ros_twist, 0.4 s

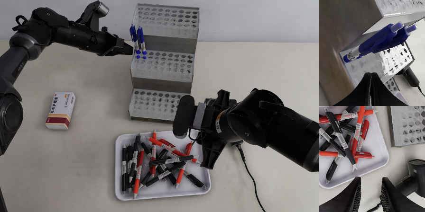R 270 -74 187, 29 21 -94, 94 -25 23, 24. L 506 122 204, 28 -76 -59, -51 -64 58, 0. Camera 12 5 718, 52 4 -85, 4 -100 -2

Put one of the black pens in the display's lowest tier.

right_twist: {linear: {x: -0.018, y: 0.094, z: -0.107}, angular: {x: -0.41, y: 0.25, z: 0.47}}
right_gripper: {position: 0.023}
left_twist: {linear: {x: -0.005, y: -0.039, z: -0.011}, angular: {x: -0.01, y: 0.01, z: -0.01}}
left_gripper: {position: 0.000}
